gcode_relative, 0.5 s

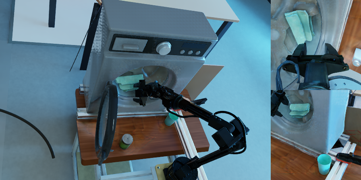R 309 133 185, 57 20 -80, -81 -3 -58, 42. Camera -203 497 918, 54 -37 -75, -21 -93 31

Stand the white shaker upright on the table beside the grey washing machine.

G91 G1 X-45.0 Y24.6 Z-24.6 A5.0 B14.6 C3.0 S46.6
